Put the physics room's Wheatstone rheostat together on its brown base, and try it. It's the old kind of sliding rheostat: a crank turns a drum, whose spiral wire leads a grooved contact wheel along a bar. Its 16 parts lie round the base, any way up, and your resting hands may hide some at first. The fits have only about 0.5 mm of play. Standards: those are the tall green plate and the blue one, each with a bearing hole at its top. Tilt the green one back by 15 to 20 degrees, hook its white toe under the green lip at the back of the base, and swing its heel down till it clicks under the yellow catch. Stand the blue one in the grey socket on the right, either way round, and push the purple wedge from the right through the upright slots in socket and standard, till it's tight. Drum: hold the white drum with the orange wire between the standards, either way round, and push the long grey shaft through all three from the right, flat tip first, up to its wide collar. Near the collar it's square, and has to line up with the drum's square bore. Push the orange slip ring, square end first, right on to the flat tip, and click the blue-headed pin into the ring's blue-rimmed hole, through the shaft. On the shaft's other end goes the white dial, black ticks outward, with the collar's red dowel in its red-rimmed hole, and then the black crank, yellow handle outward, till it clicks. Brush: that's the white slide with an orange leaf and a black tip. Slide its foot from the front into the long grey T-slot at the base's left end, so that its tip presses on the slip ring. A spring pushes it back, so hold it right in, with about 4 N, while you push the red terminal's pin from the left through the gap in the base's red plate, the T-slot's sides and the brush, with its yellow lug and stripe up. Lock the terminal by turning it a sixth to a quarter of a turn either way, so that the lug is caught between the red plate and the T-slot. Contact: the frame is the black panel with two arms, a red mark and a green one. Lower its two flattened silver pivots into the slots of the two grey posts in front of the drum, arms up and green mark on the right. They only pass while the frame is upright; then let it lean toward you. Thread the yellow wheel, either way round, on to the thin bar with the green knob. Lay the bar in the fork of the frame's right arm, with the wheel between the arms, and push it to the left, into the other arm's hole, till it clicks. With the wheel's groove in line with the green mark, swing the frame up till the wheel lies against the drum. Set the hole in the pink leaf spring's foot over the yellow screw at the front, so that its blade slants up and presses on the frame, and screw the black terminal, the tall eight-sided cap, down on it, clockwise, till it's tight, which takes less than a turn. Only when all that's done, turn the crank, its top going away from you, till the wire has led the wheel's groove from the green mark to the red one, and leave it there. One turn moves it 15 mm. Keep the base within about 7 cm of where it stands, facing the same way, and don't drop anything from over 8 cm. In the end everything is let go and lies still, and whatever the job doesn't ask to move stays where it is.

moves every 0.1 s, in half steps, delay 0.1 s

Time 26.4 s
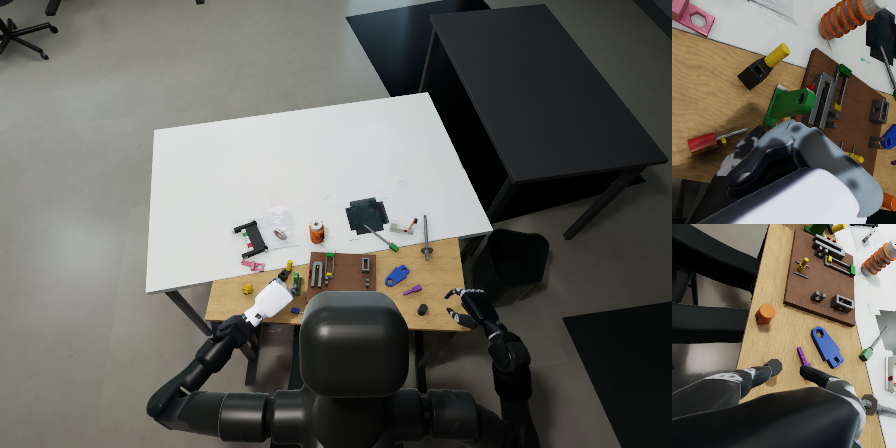C558 R582774349435572524493463593025e614786263 L463796371530580552585453523039e393784285

R546490489489510512500 L509502511513508521500
R539492491492508509500 L509504511512508522500e489478531
R531492491493506507500 L510506512513510527500e488474536
R525494494494506506500 L506500514513508524500
R513496495e515480487 L506498517515508525500
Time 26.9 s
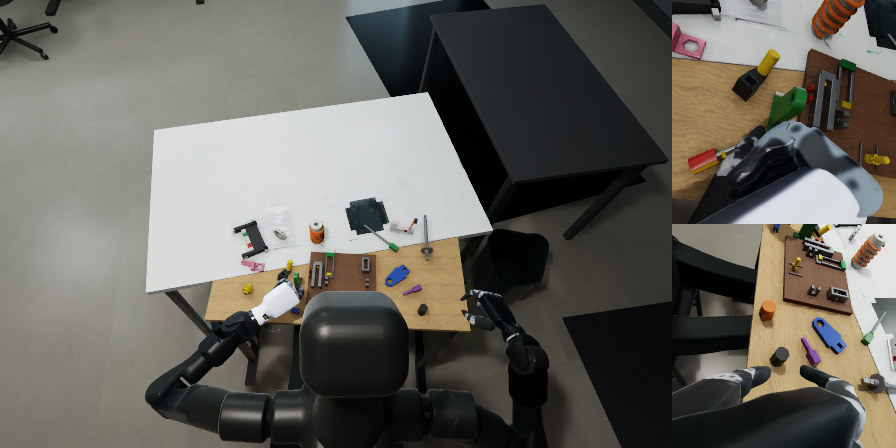C558 R592772347430567524503470595025e617783260 L466798373519578559594469512039e392781291

R504498498e514482488 L507502515516510526500
R504500498 L509504511510508521500
L505504513509506517500e494478530
L506506511509506517500e492476531
L503504517510506518500
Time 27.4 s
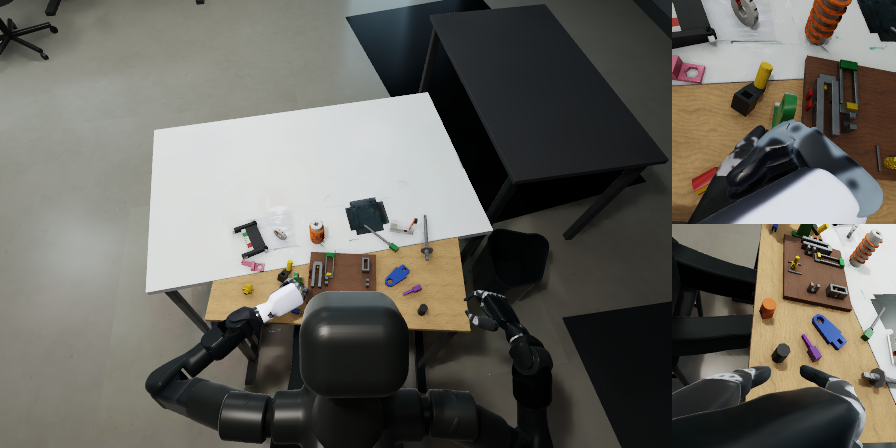C558 R593771346430567524505471596025e619781258 L468800375509575565599485503039e391778296

L502500518512504517500
L502498513507502510500
L502500504
L500500503
hold
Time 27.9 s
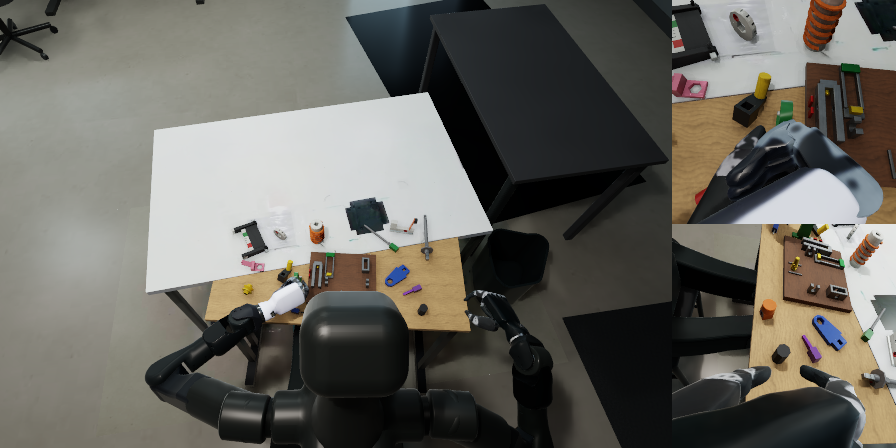C558 R593771346430567524505471596025e619781258 L468800377505572570600493500039e391776300

hold
L499508510502504504500
L500514517502508507500
L500514520502508507500
L503508517503508506500
L504504510503506503500e499486518
L503504508e499488516
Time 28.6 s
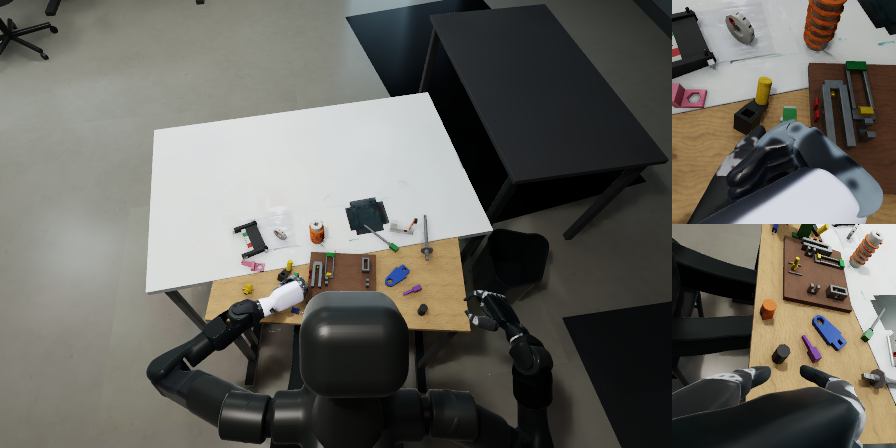C558 R593771346430567524505471596025e619781258 L468804380504571570600499495039e392775303

L502504513
L499504516
L502504510
L504502504
L504498501
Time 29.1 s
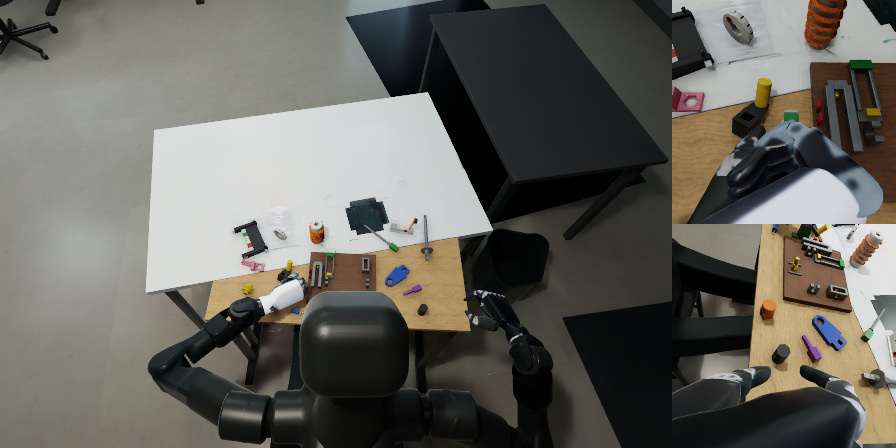C558 R593771346430567524505471596025e619781258 L467805383504571570600500495038e392774305

L504496501
L503496500
L503496500
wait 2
L501500501500500500464
L501500501500500500464
L500500500500500500488
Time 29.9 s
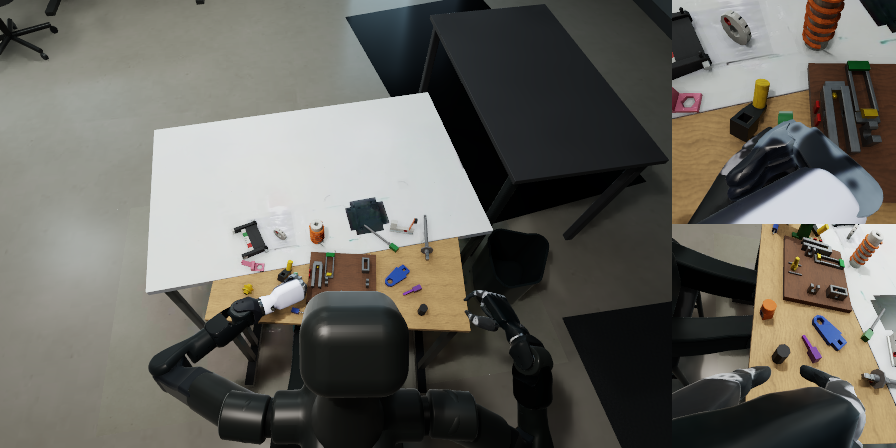C558 R593771346430567524505471596025e619781258 L468805383504571570600499495014e392774305

L500500500500500500494
L500500500500500500494
L500500500500500500494
L500488500
L499476499
L501468499
L497464503
L497464503
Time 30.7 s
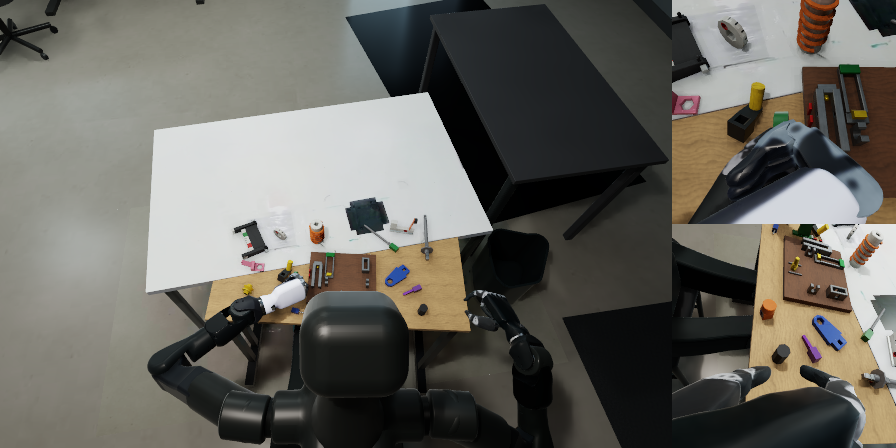C558 R593771346430567524505471596025e619781258 L469802382506571570600498494011e392773306

L496464502e485466513
L496476502e488472510
L494486503
L496494504
L499496501
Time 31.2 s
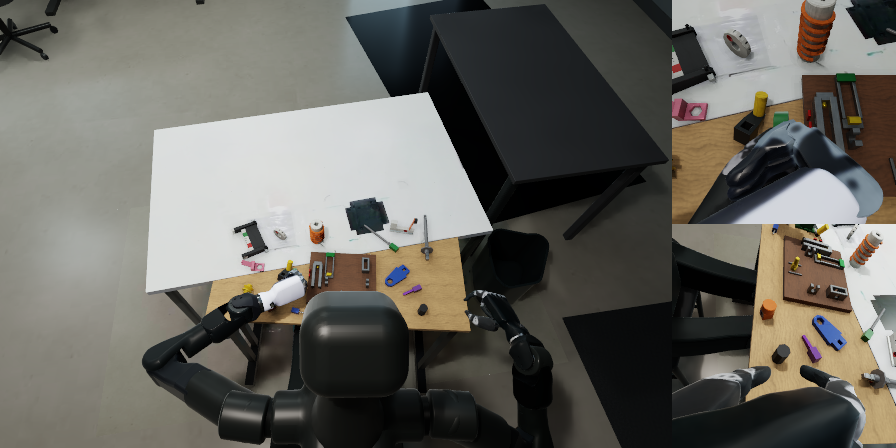C558 R593771346430567524505471596025e619781258 L469797382505571570600499493011e390768309

hold
hold
L519490521492502500494
L539482540483504500494
L538474544490502502494
L553470543490502502494e533462576
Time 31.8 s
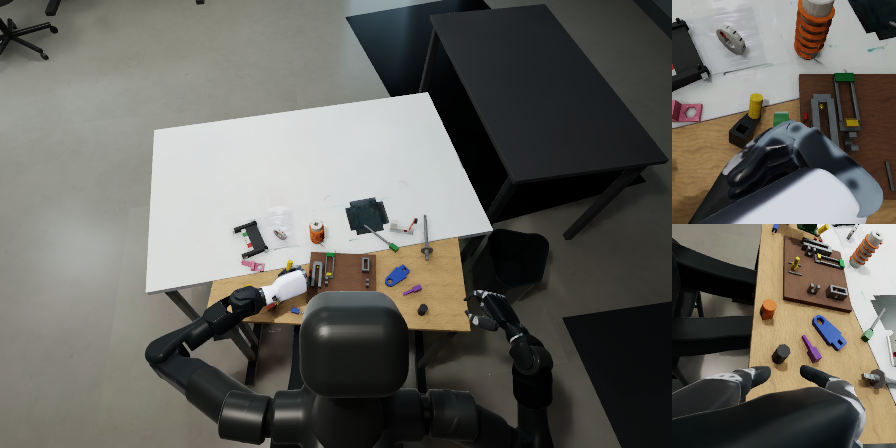C558 R593771346430567524505471596025e619781258 L471796386505576564600499493011e392766314

L562480540482502505494e542452587
L565474548483502509494
L572470552486504506494
L570474548486506503494
L563482544487506502494e557450571
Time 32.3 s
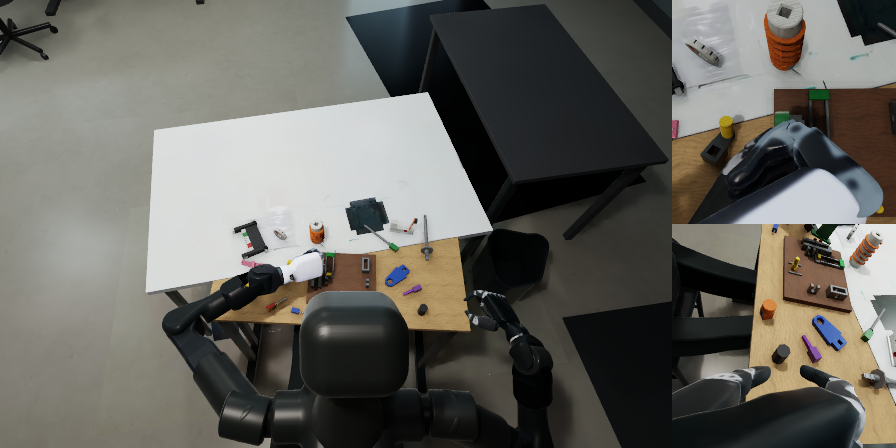C558 R593771346430567524505471596025e619781258 L484793395502586551600501493011e402759330

L545486529493504502494e537446551
L533484526497502503494
L533484523496502502494
L530492520
L530496512496502502494e528464529
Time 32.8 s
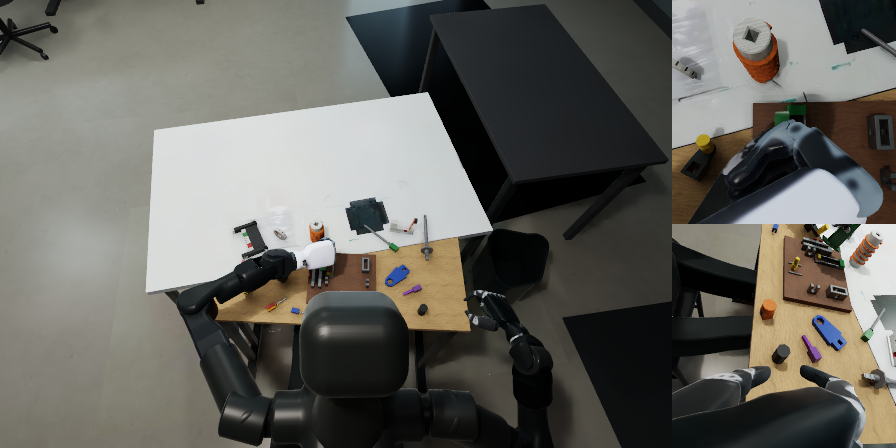C558 R593771346430567524505471596025e619781258 L492791402502589545600502492011e410751340

L520500505e519458524
L510498507
L506500508
L506512503
L504518498499500501494e509482508
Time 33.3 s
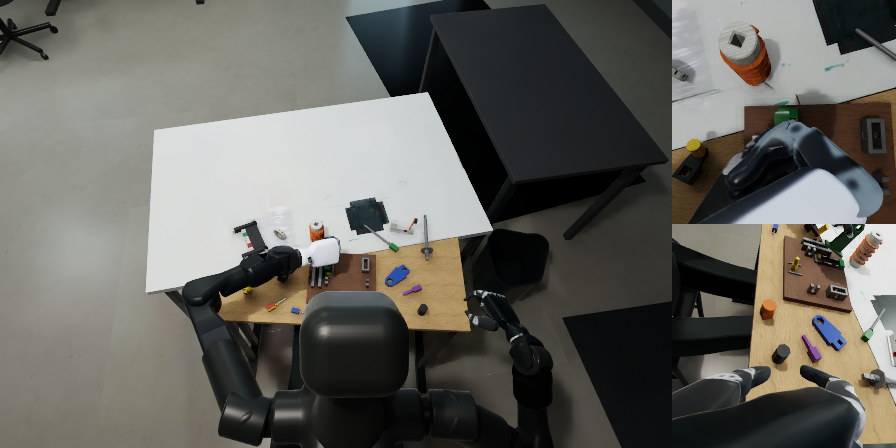C558 R593771346430567524505471596025e619781258 L495792403501590543600503492011e414747344

L504518498e509478511
L503508500
L504494504
L504496501
hold
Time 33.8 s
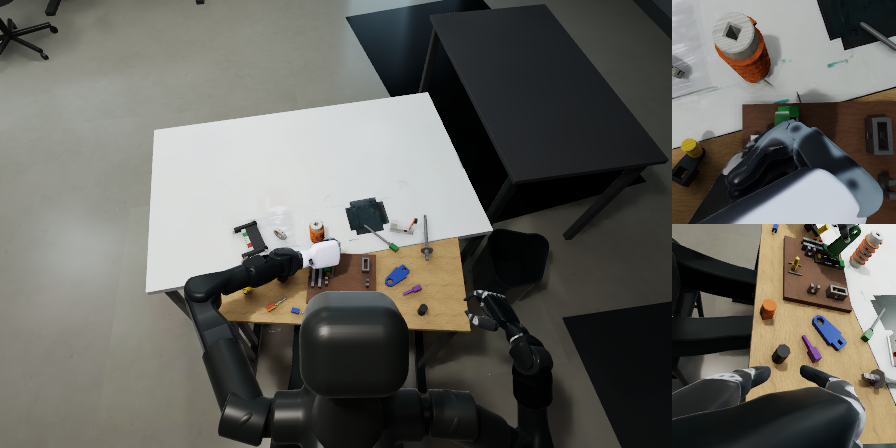C558 R593771346430567524505471596025e619781258 L495795403500591542600504492011e415744345

hold
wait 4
L501506499
L503512500
L503514500
L501510499
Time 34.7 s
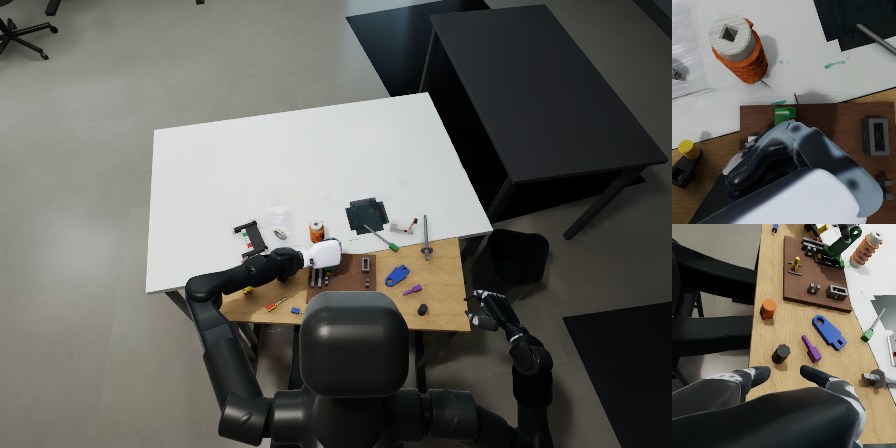C558 R593771346430567524505471596025e619781258 L496795403501591542600503492011e415745345

L500508497e501494501
L499506499e500492503
L497504497
hold
hold
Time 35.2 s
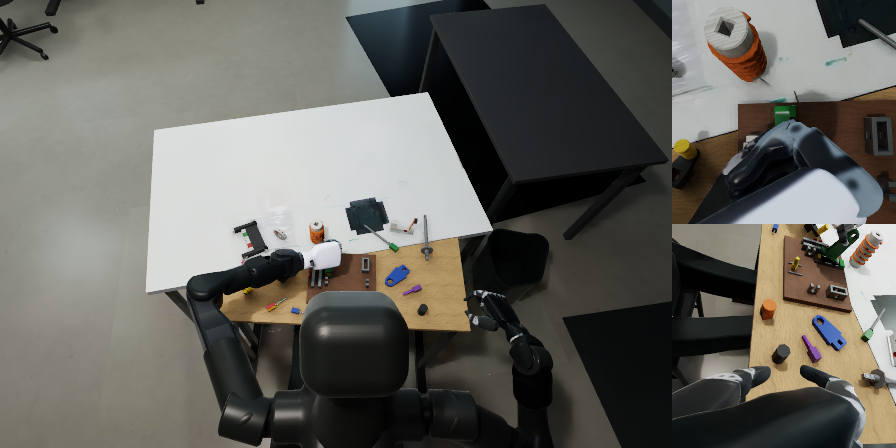C558 R593771346430567524505471596025e619781258 L496797402500591542600503492011e416744346

hold
L500504500
L500504500
L500506500
L499508499
L497510500
L500512500e504492504
L500512500e506492506
L499514499
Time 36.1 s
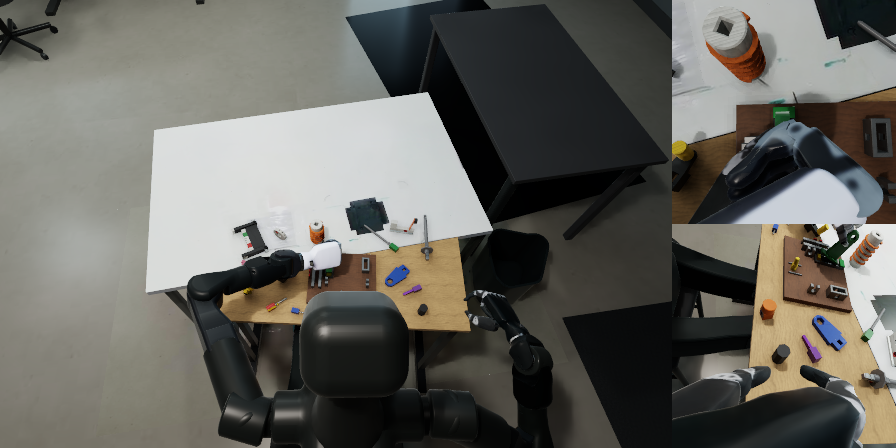C558 R593771346430567524505471596025e619781258 L496798402501591542600502492011e416744346

L497510503
L497510503
L497508503
L496506502
L496504502
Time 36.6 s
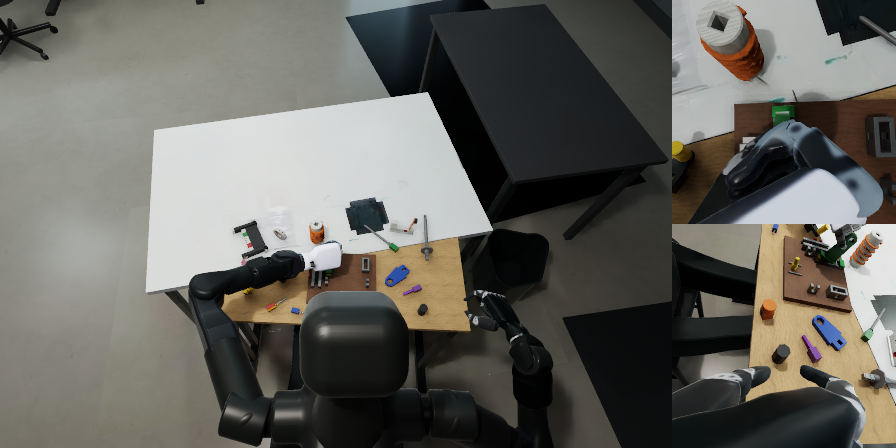C558 R593771346430567524505471596025e619781258 L497799403501591542600503492011e417744346

L496504502
L499504501
L499504501
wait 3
L499502504501500499494
L499502510504500498494
L497504511
L500504511504500498494
L500504511
L500504511504500498494
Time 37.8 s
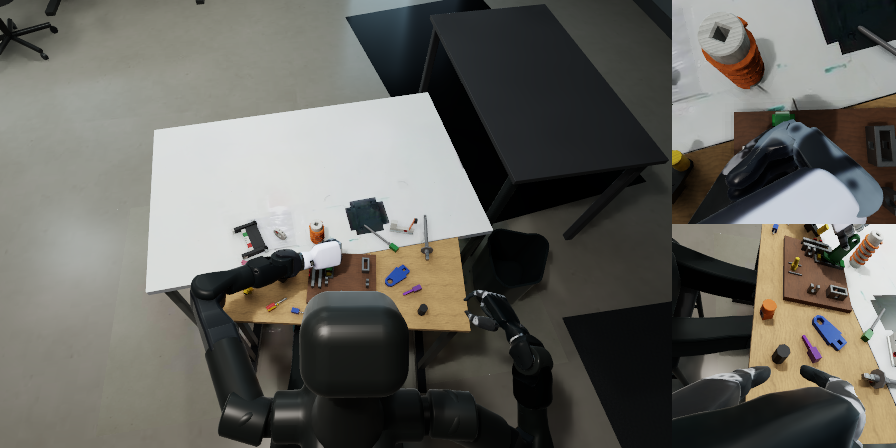C558 R593771346430567524505471596025e619781258 L497799405502589545600502491011e418745346

L500500500500500500494
L500500500
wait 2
L499502499506500500494
L498504496511498500494
L498508493516498501494
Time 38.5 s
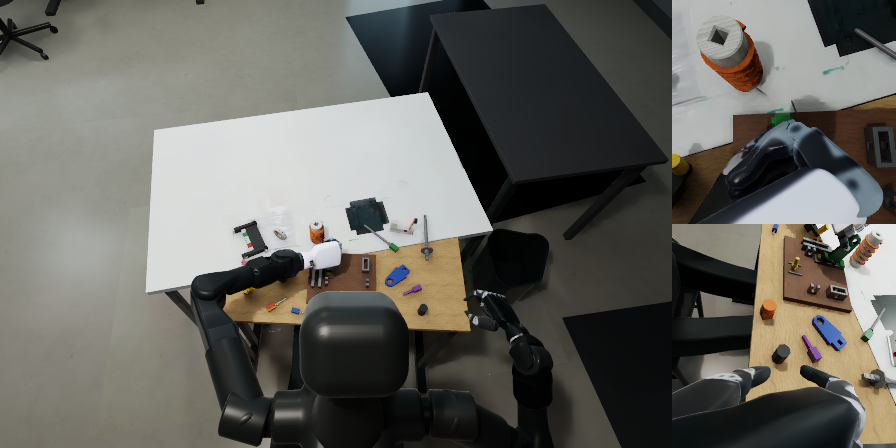C558 R593771346430567524505471596025e619781258 L497799405503587549600502490011e417746346

L497508492516496501494
L496510490517498500494
L497510489518498498494
L497512486518498498494
L497512486517498500494
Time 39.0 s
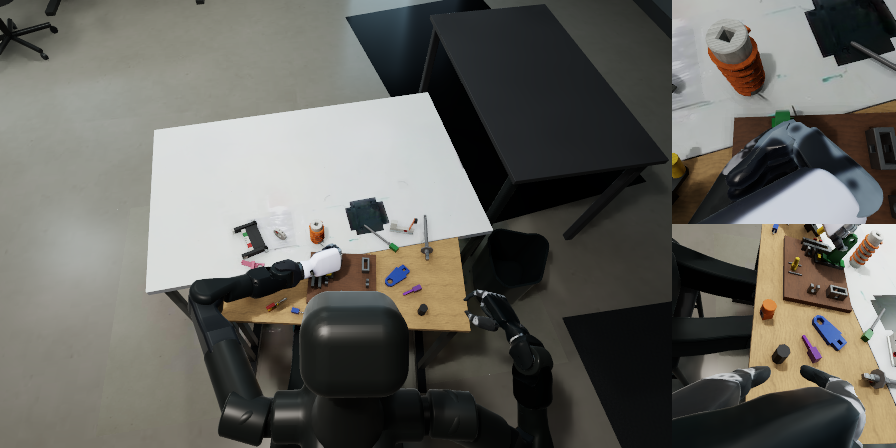C558 R593771346430567524505471596025e619781258 L497800404503579562600503492011e416750344

L497516486511500500494e490542479
L495520487506500500494e490546476
L495524485504498498494
L494526483
L495528482503498500494
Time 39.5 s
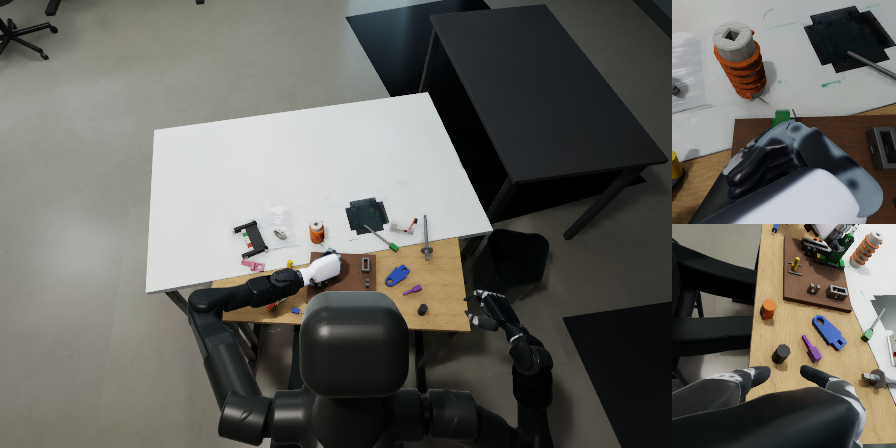C558 R593771346430567524505471596026e619781258 L496800402504570571600502493011e414758340

L495530479501500501494e494538478
L495530482e494534480
L497528483494500503494
L498520487494500503494
L498512493493500504494
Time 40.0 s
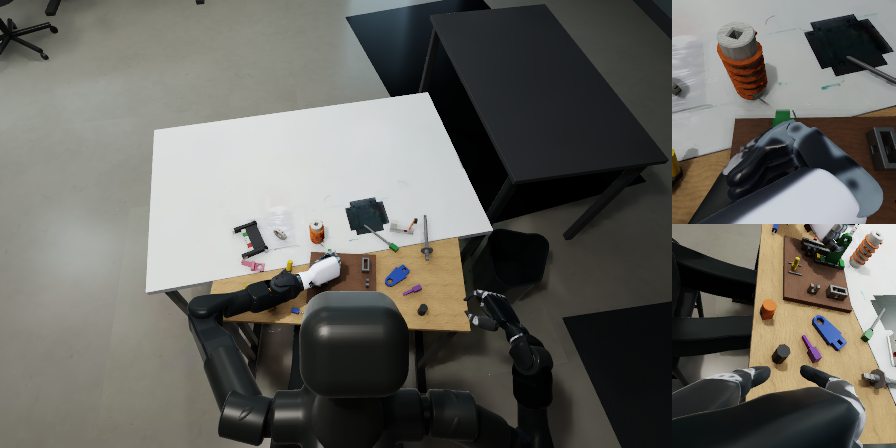C558 R593771346430567524505471596026e619781258 L496801401504568574600501493011e413761338

L498508496493500504494
L500502497494502503494
L501502496e498508496
L501504496e500510494
L503506494
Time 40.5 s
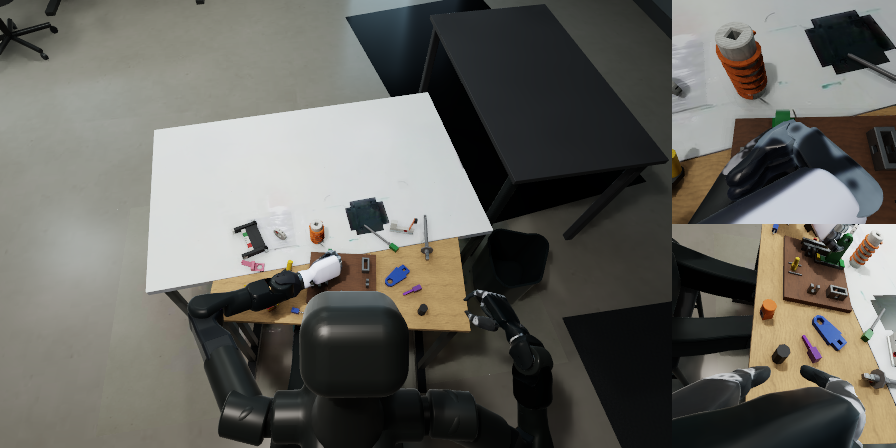C558 R593771346430567524505471596026e619781258 L496800402503569572600502493011e413761338

L503506494
L503504494
L500504494
L501504496
L501504496
L501504496
L500504497
L500504497
L500504497
L500504497
L500504497
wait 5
L498508496
L497514492503500500494
L497520489504500498494
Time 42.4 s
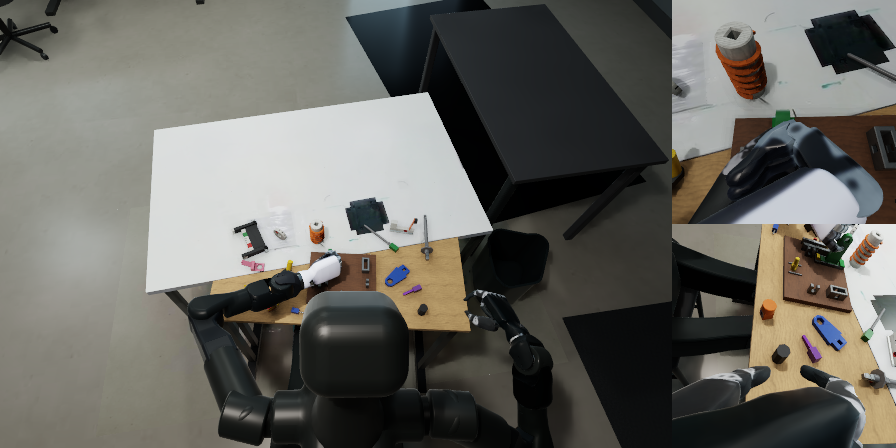C558 R593771346430567524505471596026e619781258 L496801401504569573600502493011e413762337

L495526487504500498494
L494528486e497534477
L493532485500500500494e497538475
L490538485500498500494
L490542482500500500494
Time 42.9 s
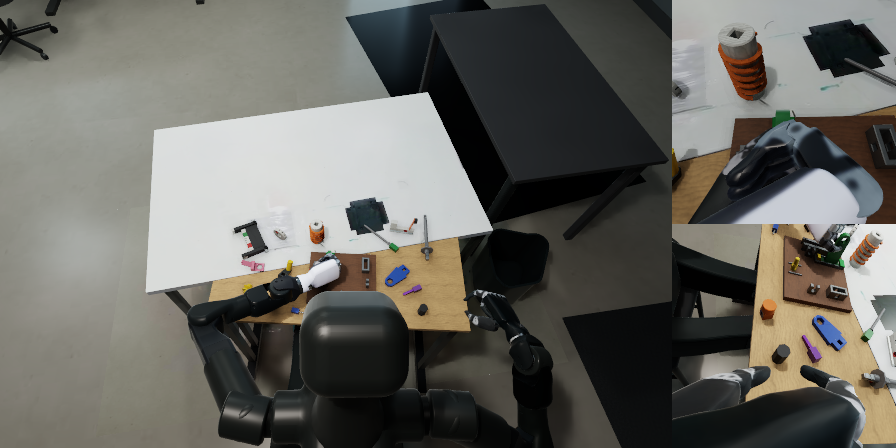C558 R593771346430567524505471596026e619781258 L496801401506564577600500492011e412767334

L491542483
L492540482493500504494
L495528487492500506494
L496518493492500506494
L497510497492500506494e500504497
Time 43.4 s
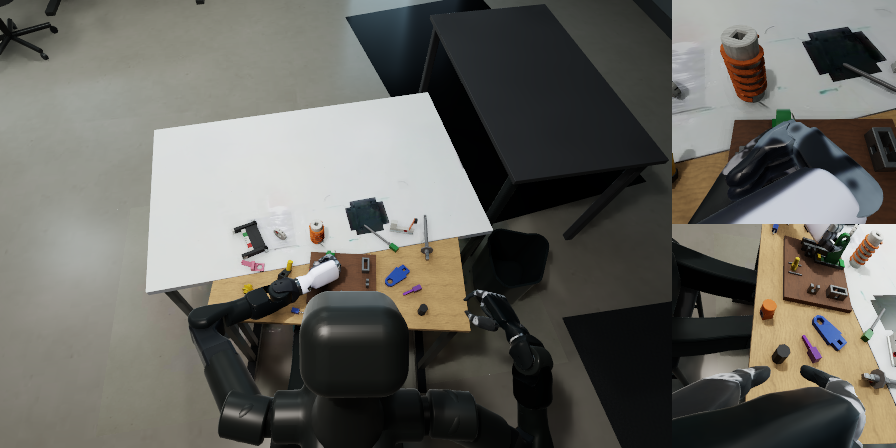C558 R593771346430567524505471596026e619781258 L496801401507561579600498493011e413769333

L500500503493500507494e500502500
hold
hold
hold
hold
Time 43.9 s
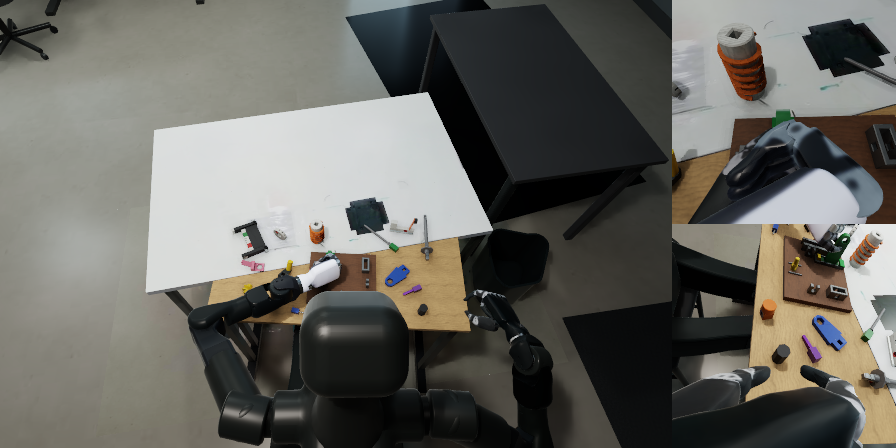C558 R593771346430567524505471596026e619781258 L496801401505564576600501492011e413769333

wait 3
R482516519501494487540 L497502500500500500525
R467534538501488473540 L497502500500500500525
R470520529502488480525 L499502501500498500515
R465514533505486480508 L498470496504498496505
R464526543505486472505 L495452482504498496500
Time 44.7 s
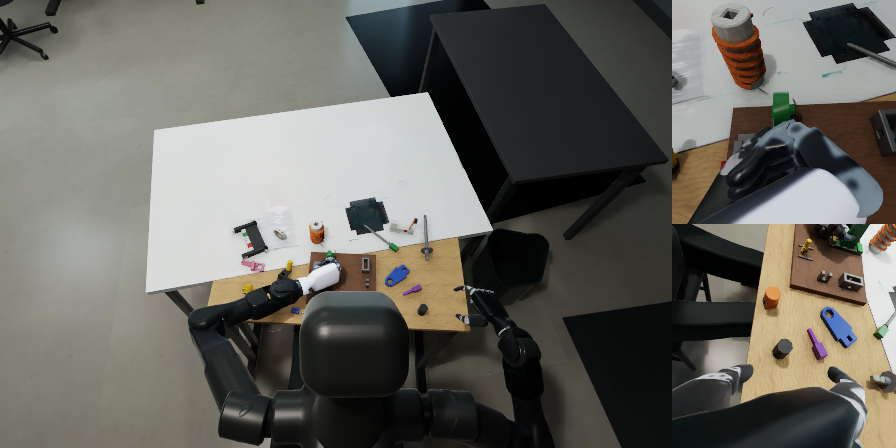C558 R590778351438576519496473596064e620781263 L496804398505566575600503491024e412770332

R464518532504486482500 L495462482
R467510532505486483500e487516551 L486450486498492493500
R471518539505488477500e483520556 L481434485496486490500
R463520536504486482500 L483426483498488490500
R457524542504484479500 L470440480494486483500
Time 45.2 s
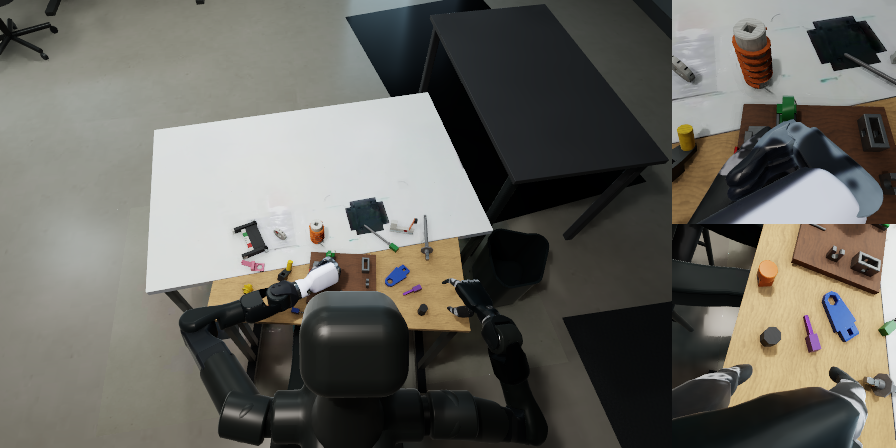C558 R583784359453587516482473594065e619782273 L494794393504568573600498497025e407767330

R457530548504484470500 L456448477488482475500
R464518535502488480500 L461466485492486482500
R463516536504486482500 L456480483490486482500
R462528546504486473500 L447480477485482475500
R465520533501488482500e477510547 L457480484491486480500
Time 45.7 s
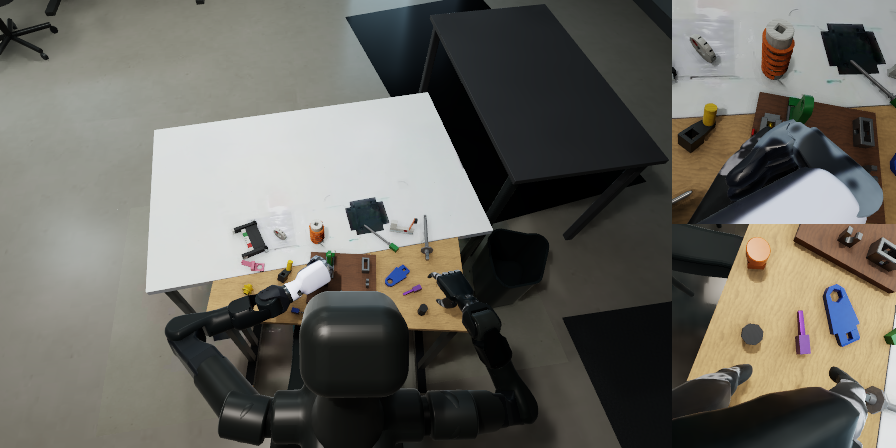C558 R577791367471595513467477592065e616784284 L487786387508575566598482508025e400766324

R460516536504486482500 L453486483490486482500e471514453
R459526546506486473500 L446482476485484475500e467518441
R464520535502488483500 L458486480490488479500
R458520535501486482500 L453494477488486480500
R460528545504486473500 L447484474485484475500
